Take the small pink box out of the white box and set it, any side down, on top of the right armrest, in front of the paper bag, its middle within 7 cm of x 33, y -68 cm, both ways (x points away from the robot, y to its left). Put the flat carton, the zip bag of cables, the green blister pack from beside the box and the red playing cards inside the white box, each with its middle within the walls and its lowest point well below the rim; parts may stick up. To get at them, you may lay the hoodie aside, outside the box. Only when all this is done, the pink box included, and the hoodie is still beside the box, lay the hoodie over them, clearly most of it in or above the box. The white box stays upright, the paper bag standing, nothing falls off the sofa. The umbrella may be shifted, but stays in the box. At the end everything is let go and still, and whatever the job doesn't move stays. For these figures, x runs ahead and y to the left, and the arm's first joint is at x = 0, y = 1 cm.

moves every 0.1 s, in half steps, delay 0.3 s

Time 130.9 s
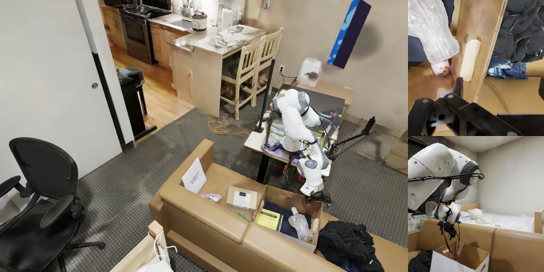C542 R683834444535590474588459476089e638709552

R422512506495484502500
R419518507494480503500
R409522508494476503500
R421516499492482502500
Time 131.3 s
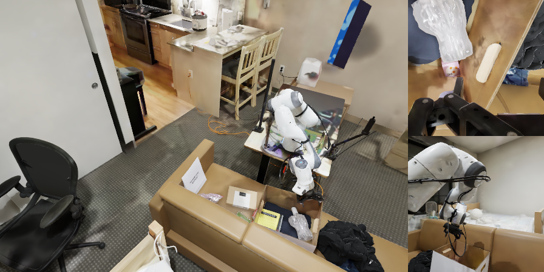C542 R673836449537590477590460485089e631712557

R430534490493484501500
R440556486493486501500
R443572483495486502500
R459590476496492503500
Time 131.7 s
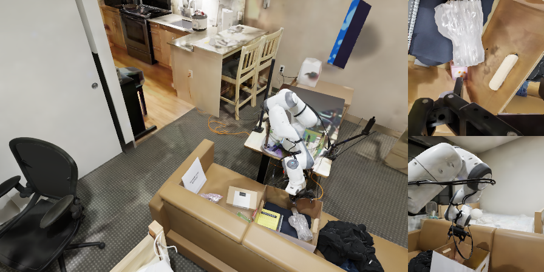C542 R664839454538590480592461497089e626715562

R474600468
R490606459
R493584453495502504500
R500582450494502506500
